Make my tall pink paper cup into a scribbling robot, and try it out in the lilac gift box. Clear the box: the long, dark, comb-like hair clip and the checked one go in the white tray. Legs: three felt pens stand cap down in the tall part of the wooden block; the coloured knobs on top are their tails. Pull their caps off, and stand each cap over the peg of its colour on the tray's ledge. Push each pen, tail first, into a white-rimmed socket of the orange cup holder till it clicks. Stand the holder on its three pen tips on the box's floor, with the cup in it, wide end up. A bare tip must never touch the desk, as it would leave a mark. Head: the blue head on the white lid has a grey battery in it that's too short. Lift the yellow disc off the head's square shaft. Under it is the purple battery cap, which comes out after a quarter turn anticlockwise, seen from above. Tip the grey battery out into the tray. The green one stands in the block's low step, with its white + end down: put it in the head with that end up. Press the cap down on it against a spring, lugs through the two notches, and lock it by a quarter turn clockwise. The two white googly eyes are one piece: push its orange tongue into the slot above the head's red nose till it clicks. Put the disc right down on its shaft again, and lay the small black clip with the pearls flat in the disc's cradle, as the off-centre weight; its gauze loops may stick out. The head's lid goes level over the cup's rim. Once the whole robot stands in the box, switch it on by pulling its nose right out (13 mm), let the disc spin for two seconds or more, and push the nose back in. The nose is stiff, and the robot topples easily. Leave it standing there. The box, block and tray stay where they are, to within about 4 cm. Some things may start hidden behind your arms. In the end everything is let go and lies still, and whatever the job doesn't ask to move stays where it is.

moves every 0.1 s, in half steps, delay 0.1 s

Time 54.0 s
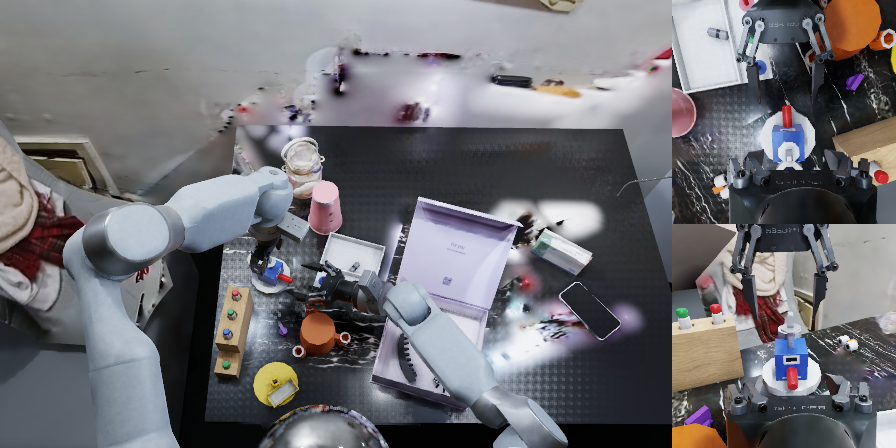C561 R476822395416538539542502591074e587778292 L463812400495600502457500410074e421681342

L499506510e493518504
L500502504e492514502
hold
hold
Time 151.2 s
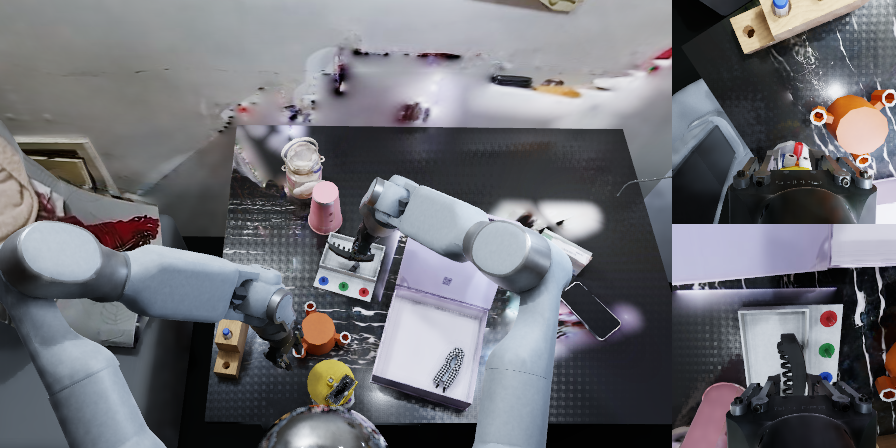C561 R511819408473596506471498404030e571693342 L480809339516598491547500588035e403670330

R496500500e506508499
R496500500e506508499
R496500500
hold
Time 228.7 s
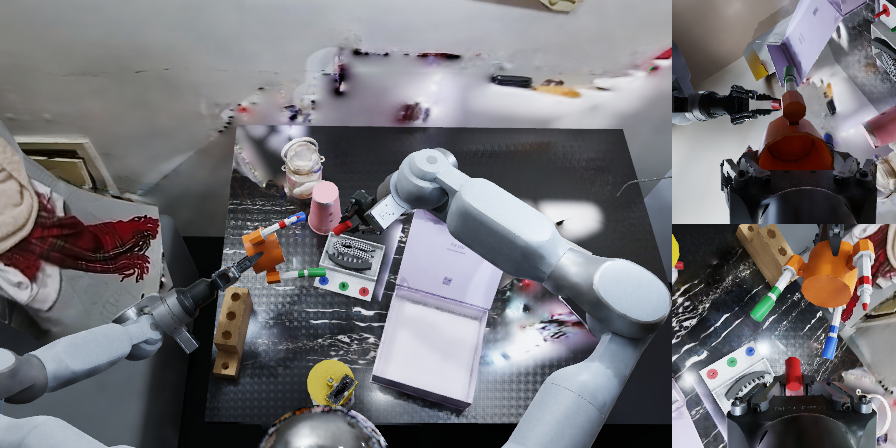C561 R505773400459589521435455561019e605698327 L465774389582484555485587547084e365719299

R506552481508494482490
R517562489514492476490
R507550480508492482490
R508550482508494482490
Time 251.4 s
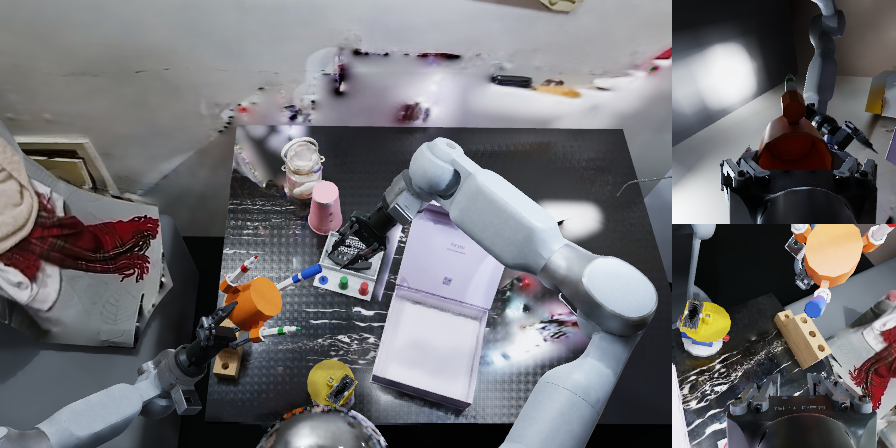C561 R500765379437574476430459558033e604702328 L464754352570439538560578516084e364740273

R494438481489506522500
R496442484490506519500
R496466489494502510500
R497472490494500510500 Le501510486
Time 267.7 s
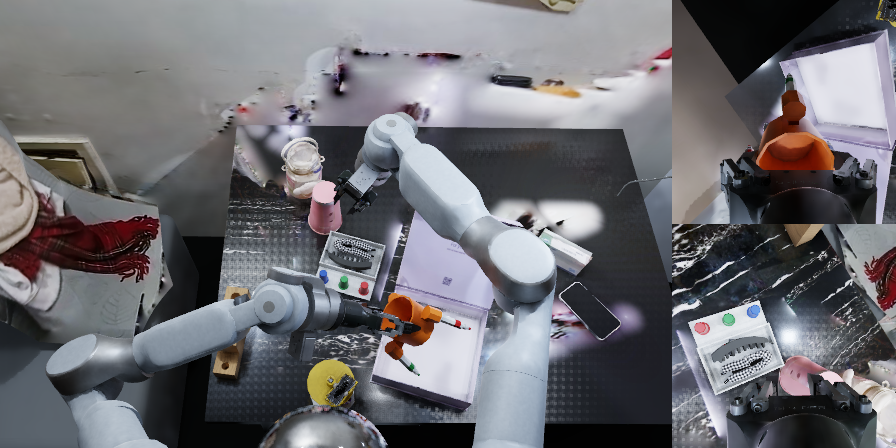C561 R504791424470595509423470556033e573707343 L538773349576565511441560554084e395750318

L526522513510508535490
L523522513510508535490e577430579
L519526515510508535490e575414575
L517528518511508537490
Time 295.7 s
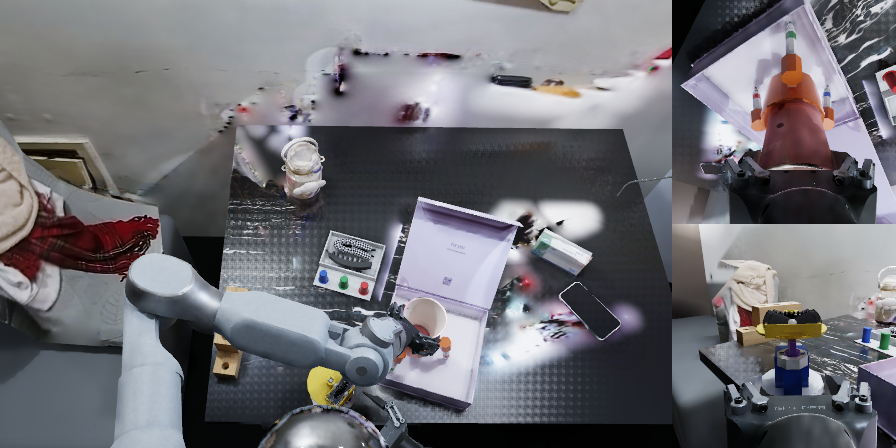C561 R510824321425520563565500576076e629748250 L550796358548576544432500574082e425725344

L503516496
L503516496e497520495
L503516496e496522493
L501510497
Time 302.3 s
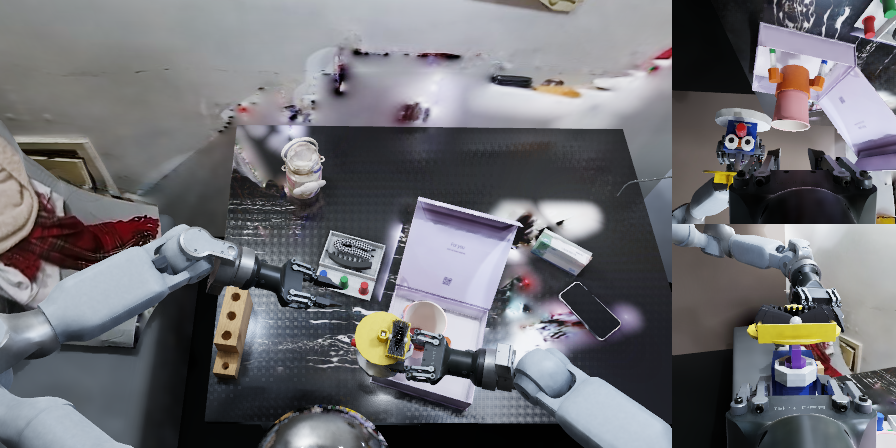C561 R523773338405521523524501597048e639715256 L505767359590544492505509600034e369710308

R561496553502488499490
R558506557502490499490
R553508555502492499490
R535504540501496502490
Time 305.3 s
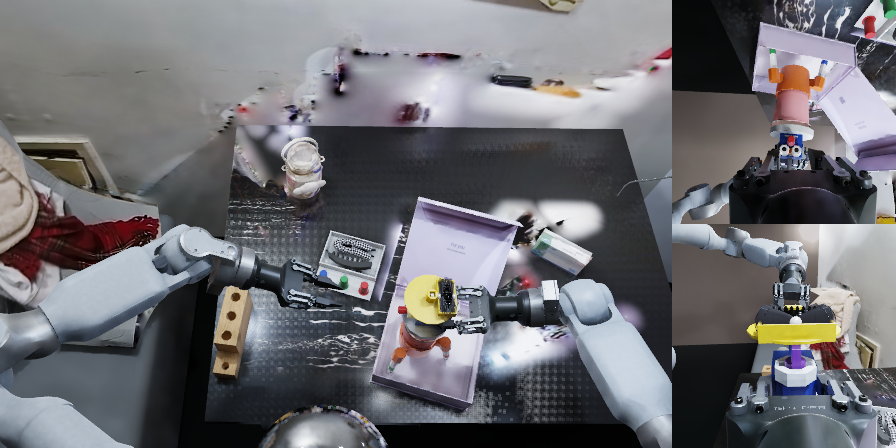C561 R545775357402521505505500600048e634734269 L505767359590544492505509600034e370710308

R497514495 L545514491
R497518495 L544512492
R498520496 L539512492
R501520497 L533510493
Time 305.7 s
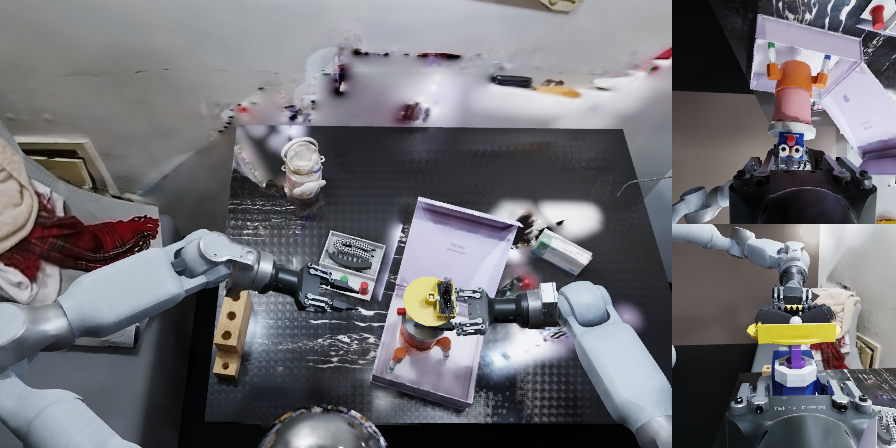C561 R545777357402520505505499600048e634734269 L515770358590544492505508600034e374711314

R501518497 L527508495
R501512497 L516504496
R501512497e503492505 L514504497
R501516497e503490505 L515504499
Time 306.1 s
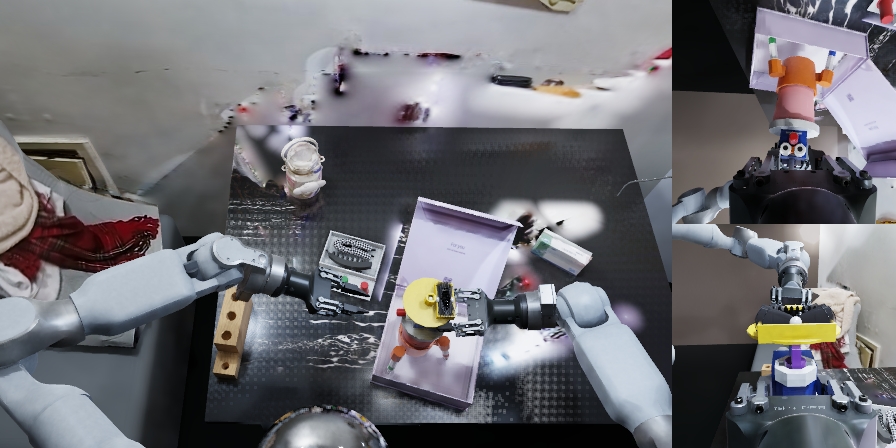C561 R544778357402519505505499600048e634735270 L519771357590544492505508600034e376713316

R503518496 L514504497
R504520495 L513504500
R504522495495500496490 L513504500
R504524495495500496490 L513504500
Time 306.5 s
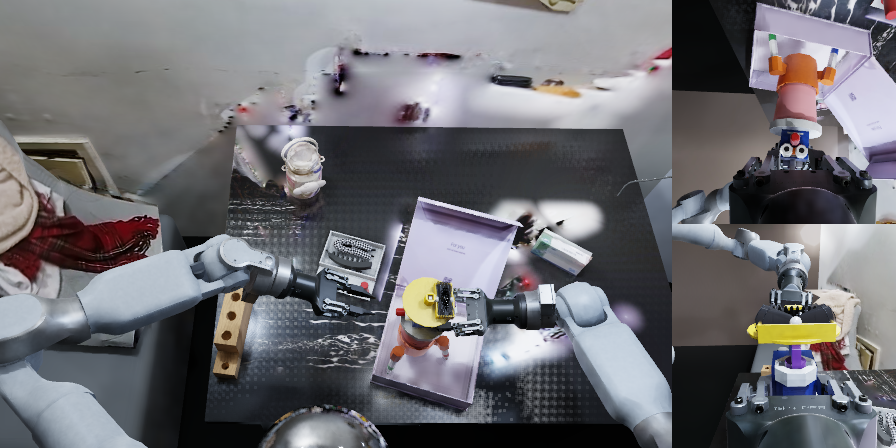C561 R544778357402519505505499600048e634734270 L522772356590544492505509599034e377713318

R504522495 L507502501
R503522494 Le498510496
R503522494 Le497508495
R503522494
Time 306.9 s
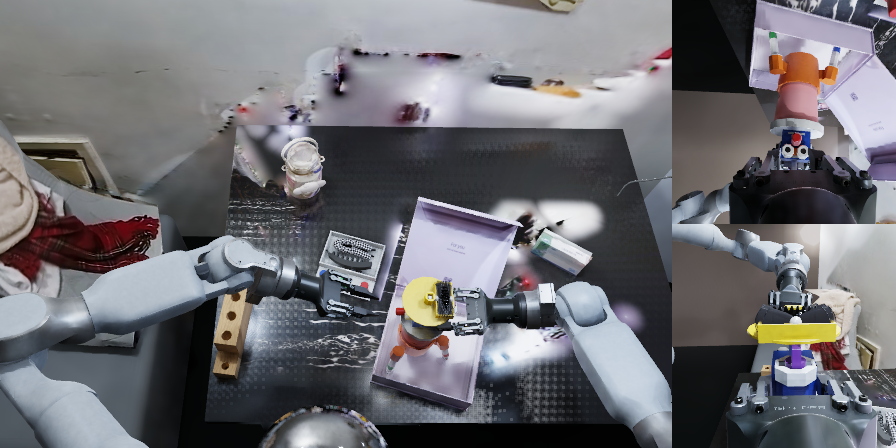C561 R544778357402519505505499600048e634734271 L523773356590544492505509599034e378714319

R503522494
R503522494
R503522494
R503522494
R503522494
R503522494
R503522494
R503522494
R503522494
R503522494
R503512494
R503504494
R503494494
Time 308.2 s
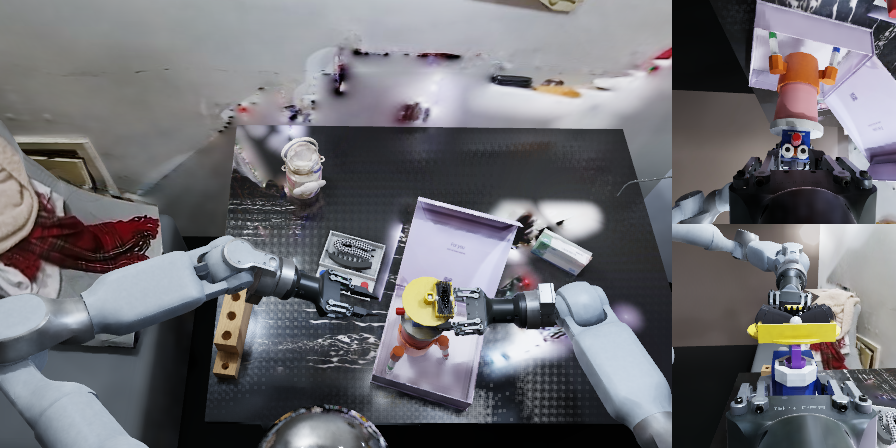C561 R544778357402520505505499600048e634734271 L523772356590544492505509599034e378715318

R502484495
R501488497
R500494500
hold
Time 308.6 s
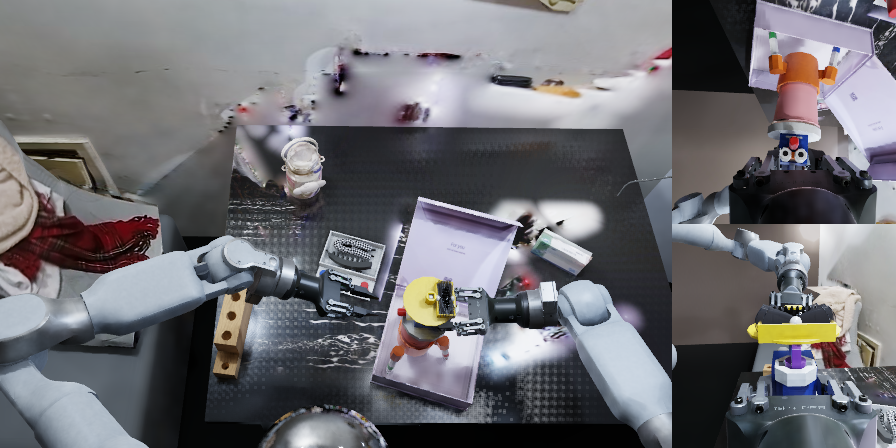C561 R545777356402521505505500600048e635732270 L523772356590544492505509599034e378715318

hold
R494500501499502498490
R487502505500502496490
R491502500
R496500500
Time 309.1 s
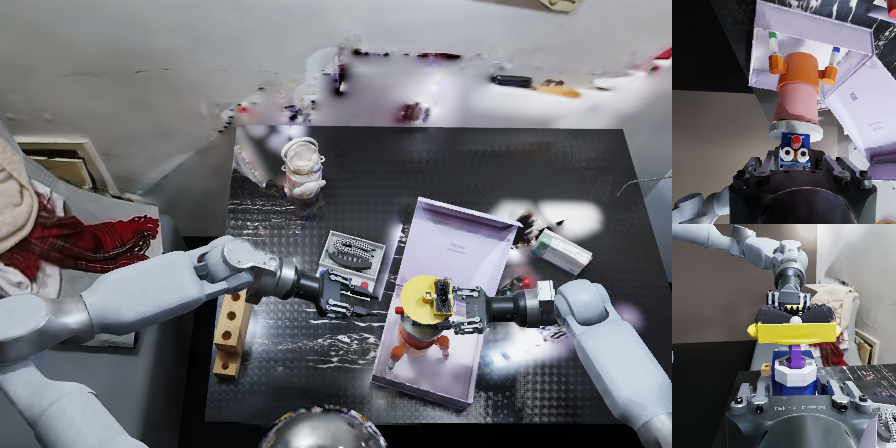C561 R544776357403522506506500600048e635732270 L523772356590544492505509599034e378715318

R497504499500500496490
R497508499498500492490
R496508497499500489490
R496508497499500489490
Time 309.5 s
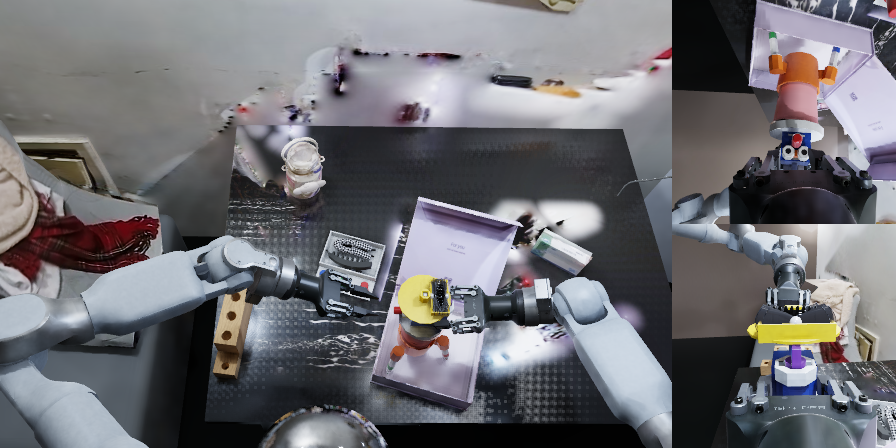C561 R543777358404527506506501600048e635731270 L523772356590544492505509599034e378715318

R503504496
R510504497
R510504497
R506504499
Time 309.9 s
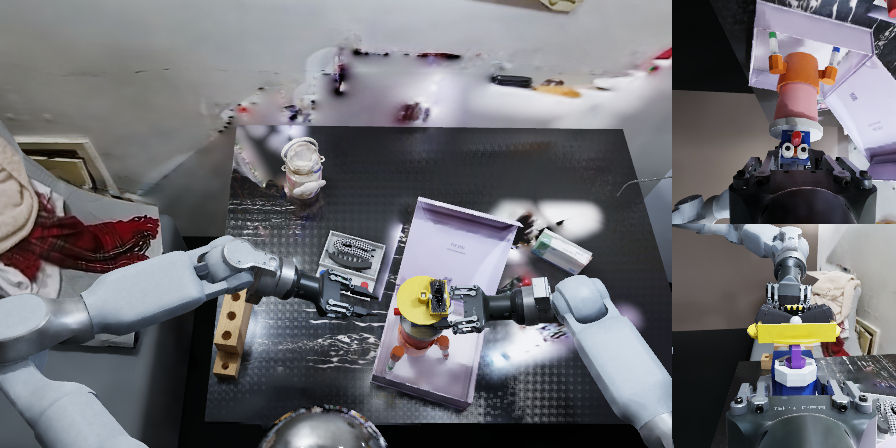C561 R544778357405529506506501600048e635731270 L523772356590544492505509599034e378715318

R504504498500500504490
R504506498500500509490
R504512498500500509490
R504512498499500507490
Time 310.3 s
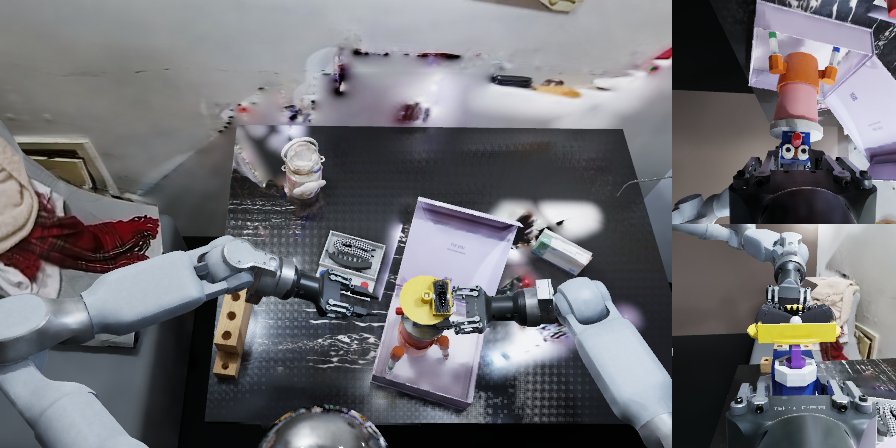C561 R544778357403525506506500600048e635731270 L523772356590544492505509599034e378715318

R504512498498500505490
R501514497
R499516498499500503490
R499516498
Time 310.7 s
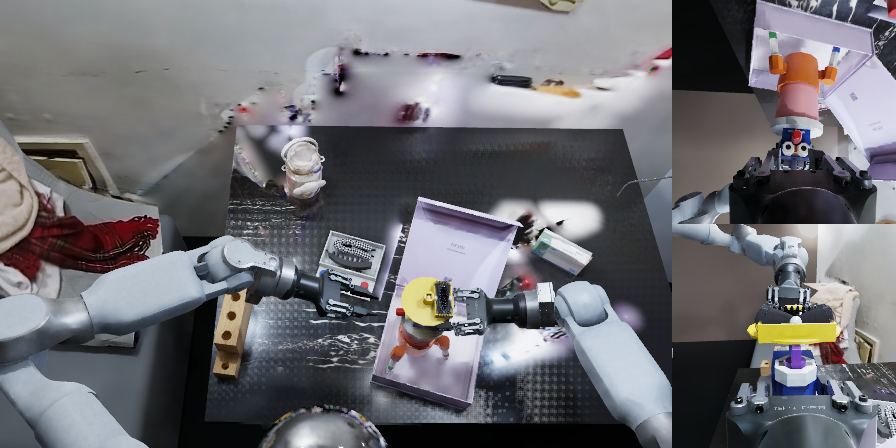C561 R544779357403522506506500600048e634733270 L523772356590544492505509599034e378715318

R501512497e501496506
R501506497e503492505
R502504499
hold
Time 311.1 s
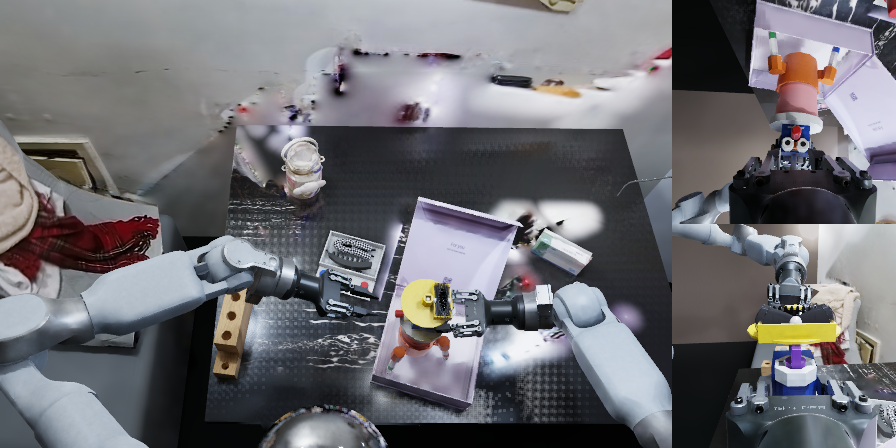C561 R544781357402521505506500600048e634733271 L523772356590544492505509599034e378715319

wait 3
L517520502
L531536503502498499500
L533544502
L521532500
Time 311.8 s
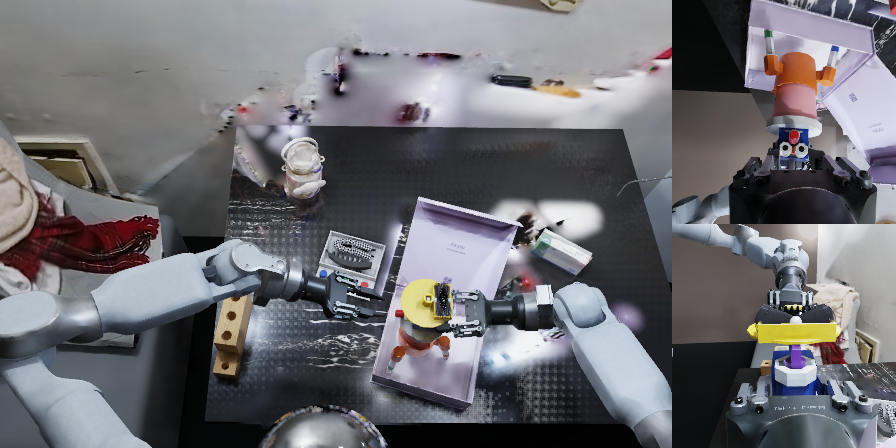C561 R544781357402521506506500600048e634733271 L527777357590543493504508600034e381717321

L520520503
L521516500
L521514497
L517512498
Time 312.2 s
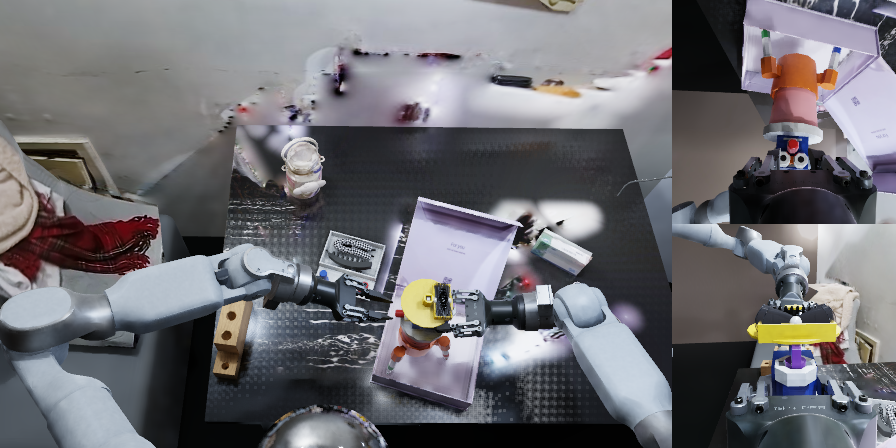C561 R544781357402521506506500600048e634733271 L531780357590543493504508600034e384719324

L514512497
L512512498
L512512498
L513512500
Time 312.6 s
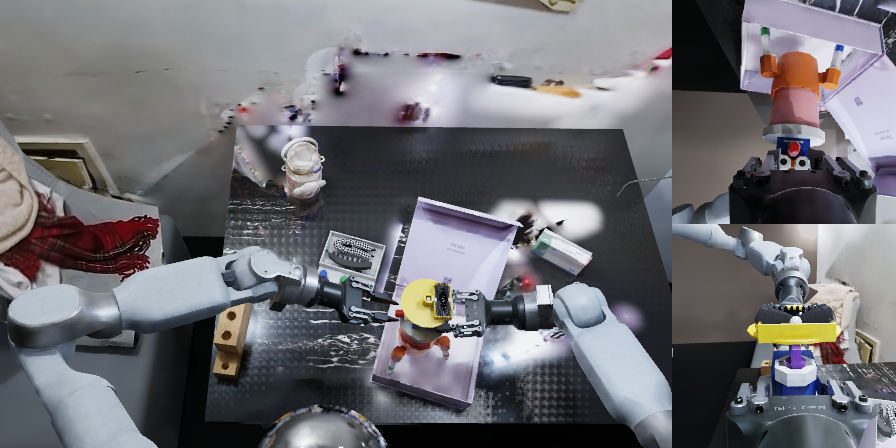C561 R544781357402521506506500600048e634733271 L534781357590543493504508600034e386720325

L509510500
L504506498499500498466
L502504499499500498466
L500504500500500500477
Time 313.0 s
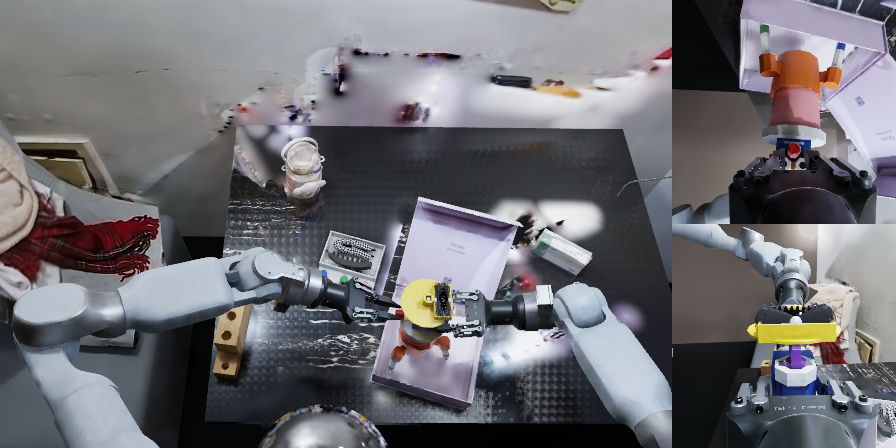C561 R544781357402521506506500600048e634733271 L535782357590543493504508600019e387721326

L500504500500500500486
L500504500500500500486
L500504500500500500486
L500504500
L500504500
L500504500
hold
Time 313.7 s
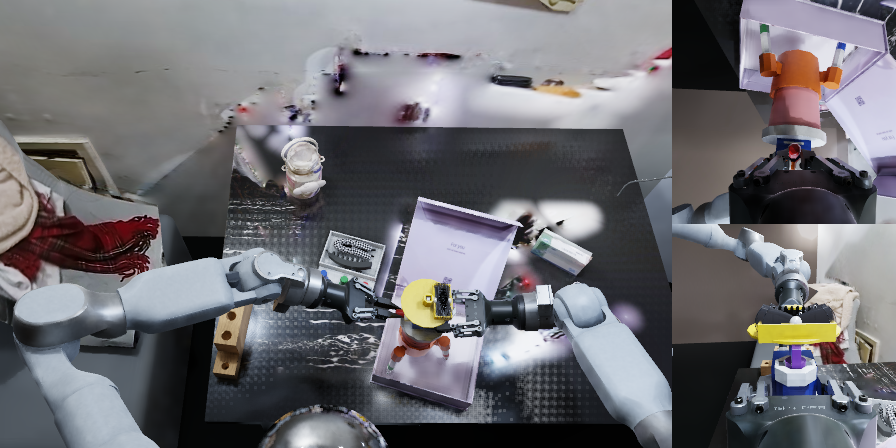C561 R544781357402521506506500600048e634733271 L535782357590542493504508600015e387721326

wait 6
L493502499
L487502500
L482502501
L482502501
L482502501
L480502502
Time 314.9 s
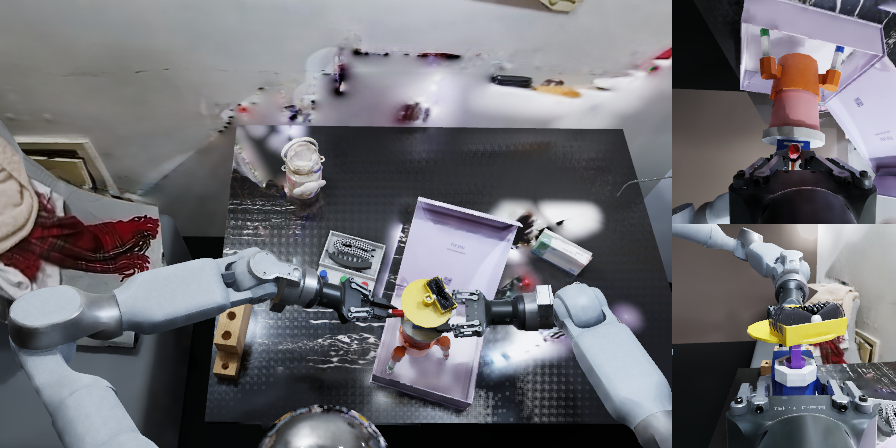C561 R544781357402521506506500600048e634733271 L533782357590542493504508600015e385721325

L487502500
L491502500
L494504501
L494504501
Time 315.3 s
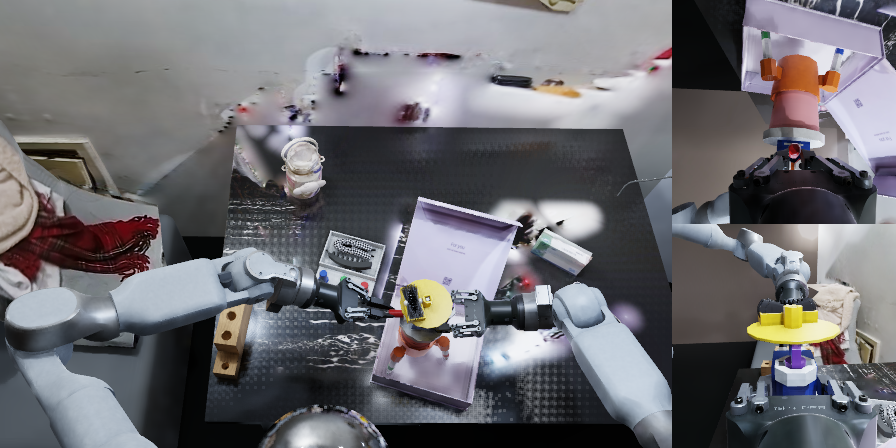C561 R544781357402521505506500600048e634733271 L532782357591542493504508600015e385721324

L496502502
L501502502
hold
hold
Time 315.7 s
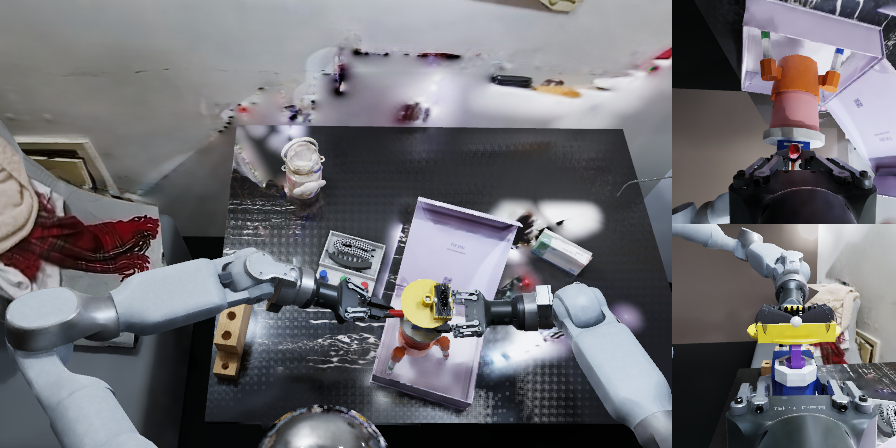C561 R544781357402521505506500600048e634733271 L532782357591542493504508600015e385721324

hold
hold
hold
hold
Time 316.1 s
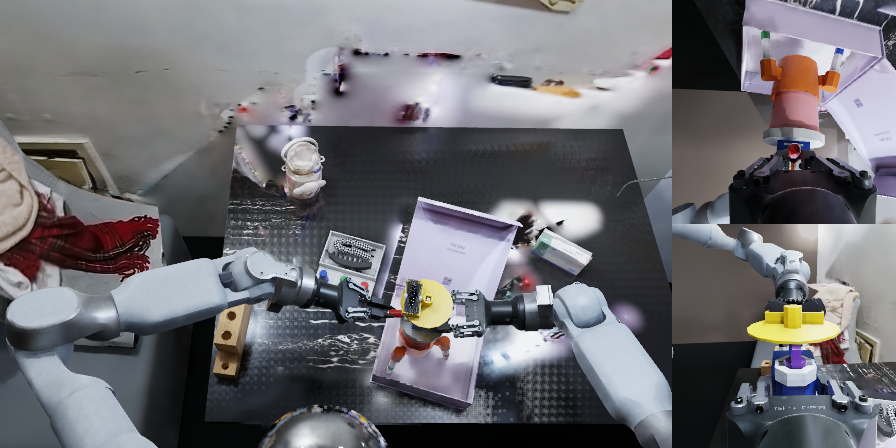C561 R544781357402521506506500600048e634733271 L532782357590542493504508600015e385721324

hold
hold
hold
hold
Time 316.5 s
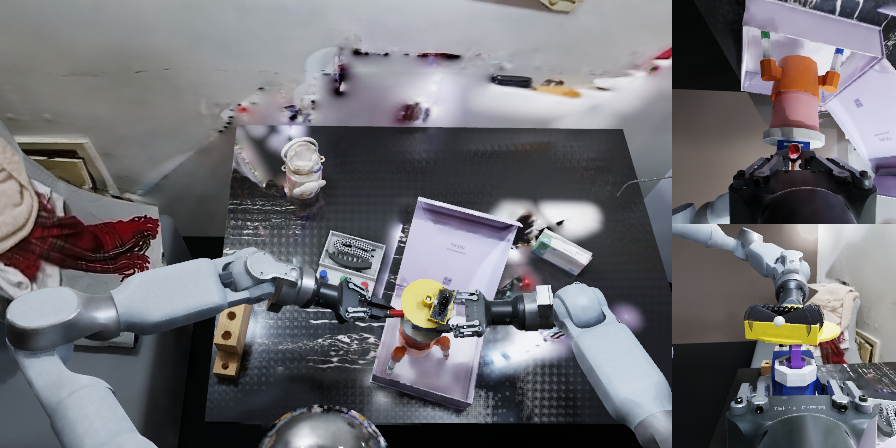C561 R544781357402521506506500600048e634733271 L532782357590542493504508600015e385721324

hold
hold
hold
R500500500499500503525 L498502501500500500520
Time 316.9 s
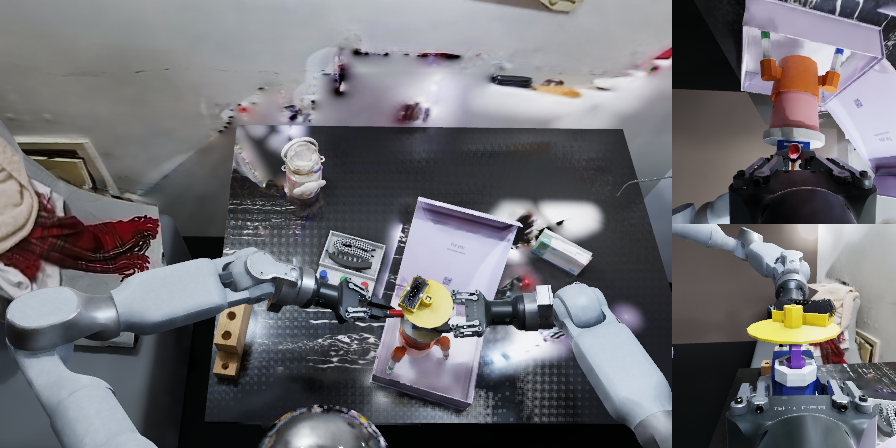C561 R544781357402521506506500600048e634733271 L532782357590542493504508600015e385720324

R500500500499500503525 L498502501500500500520
R500498500500500500521 L500500500500500500516
R496492500501500502507 L505486497501502497505
R496492500 L507486496
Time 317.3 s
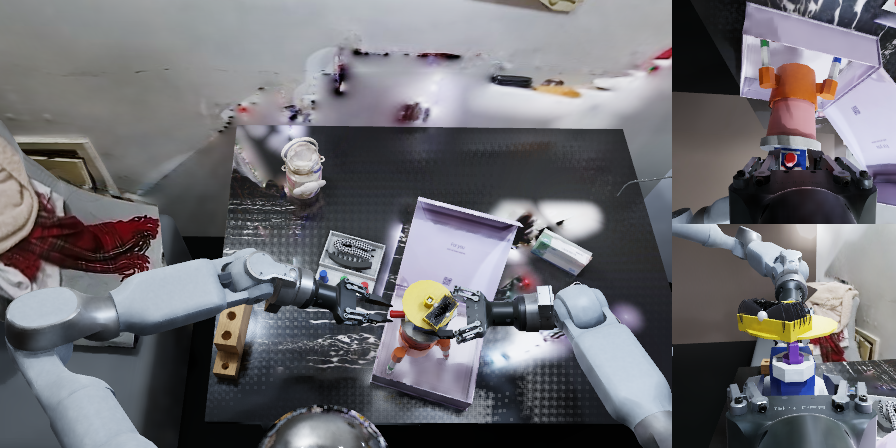C561 R545782357403522506506501600071e634733271 L531784357590544493503509600032e385720324

R496492500 L507484496
R496492500 L508484498
R496492500 L508484498
R495494498 L507484496
